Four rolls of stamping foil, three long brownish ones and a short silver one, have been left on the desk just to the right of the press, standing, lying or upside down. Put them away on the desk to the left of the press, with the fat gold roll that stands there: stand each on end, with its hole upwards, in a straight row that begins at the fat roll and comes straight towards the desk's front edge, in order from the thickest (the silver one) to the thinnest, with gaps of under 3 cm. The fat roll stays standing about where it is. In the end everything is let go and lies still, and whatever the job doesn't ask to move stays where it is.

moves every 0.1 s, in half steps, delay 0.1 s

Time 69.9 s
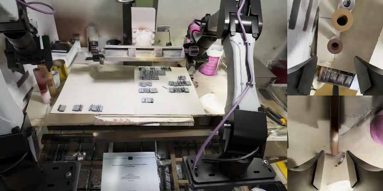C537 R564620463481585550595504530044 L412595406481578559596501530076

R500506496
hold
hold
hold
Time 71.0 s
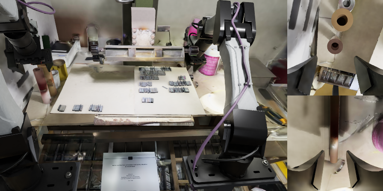C537 R563625467481585549595503532044 L412595406481578559596501530076

R497540505496506503500
R500532500499506502500
R502524505501506503500
R501512507504506502500
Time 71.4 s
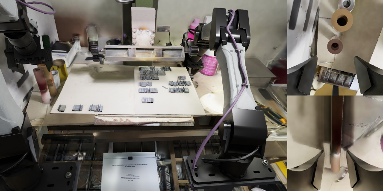C537 R562631467481587546595504531044 L412595406481578559596501530076

R501506510504504502500
R501504510504504502500
R502504508504504502500
R501504507504504502500
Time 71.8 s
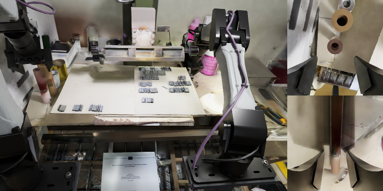C537 R562632467481586547595504531044 L412595406481578559596501530076

R502504505504504502500
R502506505
R501506503
R501508498499502502460
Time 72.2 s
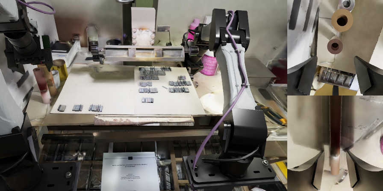C537 R562631468481586548595504530044 L412595406481578559596501530076

R500508496499502502460
R501506494497502501475
R501506494498500499483
R501506494498500499483
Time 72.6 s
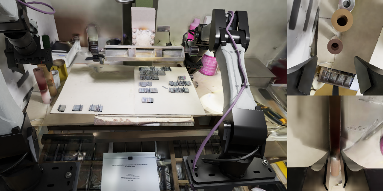C537 R562632469481585549596504529018 L412595406481578559596501530076

R501506494498500499482
R499490493 L505496496499500497500
R499472493 L509490491498500495500
R500444491500496500490 L518482485499500490500
R501414489502492501490 L525472479499500486500
R501404489504492502490 L527474476498500483500
R501378489507488499490 L532476474495500479500
R501352494513484500490 L537480470492500477500
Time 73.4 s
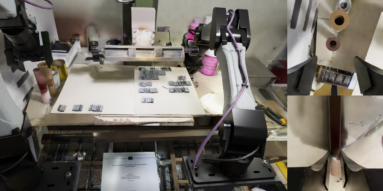C537 R562631466481587546595505530018 L413591405483577561596498529076

R501356503517484502490 L530486473493500480500
R502344508521482503490 L530480473494498481500
R501368507519484503490 L526484478493498483500
R501368489516482504490 L531480476494498481500
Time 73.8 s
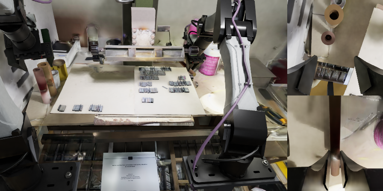C537 R562620465480586548594504534018 L416589403488579560595493529076

R501360478516480504490 L535478473494500478500
R503344470519478503490 L539474471495500477500
R501356485520480504490 L534478475495500479500
R498374499520484504490 L527486480495500484500
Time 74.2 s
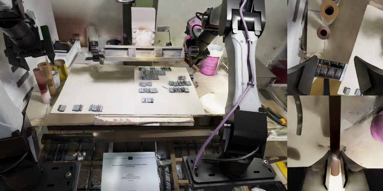C537 R563611460477585547592504539018 L419586401492579561595487530076

R496382486520482504490 L529486477493500483494
R498378467519478503490 L535480473494500478494
R499356456520476504490 L540472472495500477500
R503358479523480503490 L533476477495500479500
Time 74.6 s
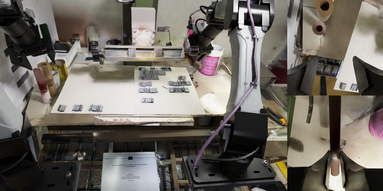C537 R564605456473584548590504543018 L422584399496580560594482530071

R498376492523484503490 L527484480493500483500
R495388477521482503490 L531486476492500482493
R491388454519478503490 L538480473492500477493
R495370443521476503490 L544474469493500476495
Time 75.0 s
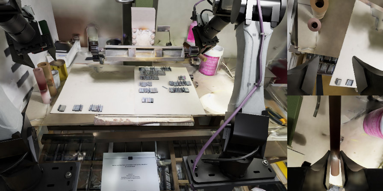C537 R565595453471581550588502548018 L425582398500580560593477530066

R498368462526478503490 L538476475495500479500
R496364461528478504490 L539476474494500478493
R491374450525476504490 L543478471492502477493
R487380432523474503490 L549474469493502476500
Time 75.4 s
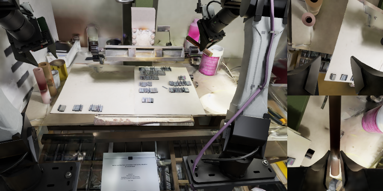C537 R566585446468578553585499553018 L428578396505580560591471531059

R487392445520478504490 L544478474494502478500
R485388444523476503490 L545476472494502478493
R481390439523474503490 L546476470493502476493
R479390422523472503490 L549472468492502473495
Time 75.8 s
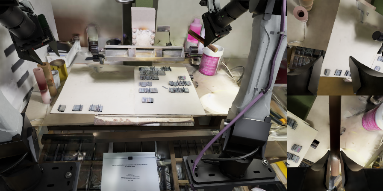C537 R566576438464576554581497559018 L432576394510579560589465531052

R479398438521476503490 L542476473492502477500
R473398437523476503490 L542476473492502477500
R465404431523474503490 L546476470493502476500
R458406414522472505490 L550474466492502473500
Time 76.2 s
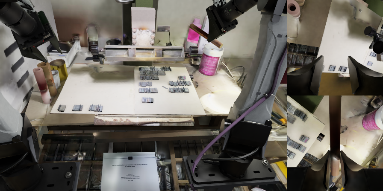C537 R565568430460573556576493564018 L435573393516578560586459531050

R465412431522476505490 L544476469494502478500
R459414432525476504490 L544478469492502477500
R451422428525474504490 L546478470491502475500
R442424414522472505490 L549474468491502475500
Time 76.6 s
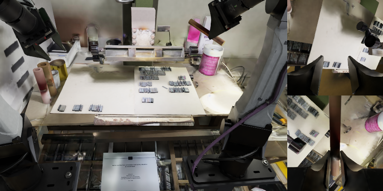C537 R561562420455570556571490570018 L439569391521577561583453531050

R450426434522476505490 L543478471492502477500
R441428436525476504490 L543474471492502477500
R433440431524474506490 L542474468493502476500
R419442422525470504490 L548472467492502473500
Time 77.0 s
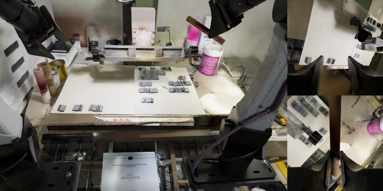C537 R557557411451566557567486573018 L443567389526575561579448531050

R432438440525474504490 L541476470492502477500
R430444444527474505490 L542478468490502476500
R424456443524474506490 L544480469491502475500
R412462436526472507490 L548474467492502473500
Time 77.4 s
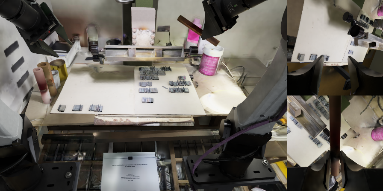C537 R548555402446564555560483578018 L447564387531573561576442531050

R430452457528478506490 L542478468492502477500
R432452465530482507490 L541482467488504475500
R429462468530482507490 L541486466487504474500
R416472461530480507490 L544484465488504473500
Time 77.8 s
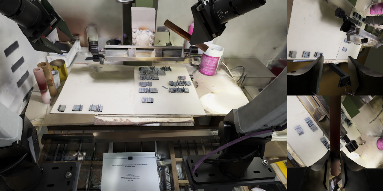C537 R537556394440560552551479583018 L450560386536570562571437530050

R441464475528486506490 L541484467490502476500
R445464484530490507490 L541484467490502476500
R440468488532490508490 L541488466488502475500
R426480478532486508490 L542492464486504472500
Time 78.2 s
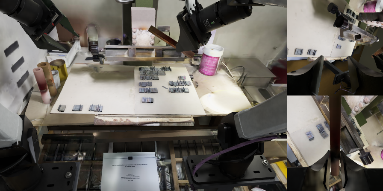C537 R526560388434557549544476587018 L454557385540567562567432530050

R444468486529488509490 L536498467486504476500
R447464496533492511490 L537502465484504475500
R441468500534492512490 L540504465485504474500
R425478491536488513490 L541504463486504472500
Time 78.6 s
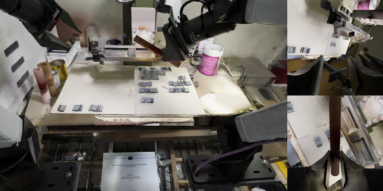C537 R516565383430555546537473589018 L456555384545564562562428530050

R442466498532492513490 L536506467486504476500
R445460509534494516490 L532506474487504477500
R441458516536494517490 L530508478488504475500
R435468510534492516490 L529510480488504475500
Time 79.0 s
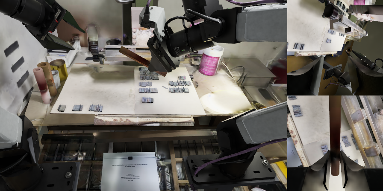C537 R507571379427552543530468590018 L459554381549562561557424532050

R436470509530492516490 L527506483492504477500
R458456518527498517490 L521502486494504481500
R464450519527500517490 L524504486496504486500
R465450518527498517490 L526506487495504488500
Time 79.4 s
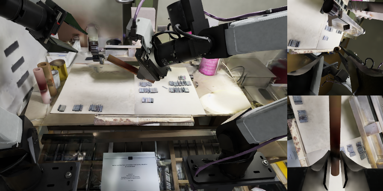C537 R499575378424550542526463590018 L461555381553560559552421533050

R462456511524496515490 L527508488495504488500
R466460509522496514490 L523510487494502490500
R469456511521498516490 L520512488496502491500
R471454512521498516490 L519510490495502493500
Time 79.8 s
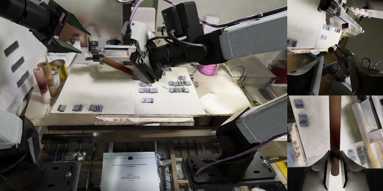C537 R495577377422547542524461589018 L464555380555559559551420533050

R473454512519498515490 L517510489495502493500
R473454512519498515490 L516512491495502493500
R474452511519498515490 L515514490494500494500
R478450511517498514490 L512512491494500494500
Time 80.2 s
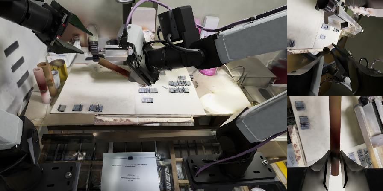C537 R493578377422546542523459588018 L465556380556558559550420532050

R483448511517500514490 L509510491494500494500
R486448513516500516490 L505510491495500497500
R486448513515500515490 L506512489493500496500
R487450511515500515490 L506512489493500496500
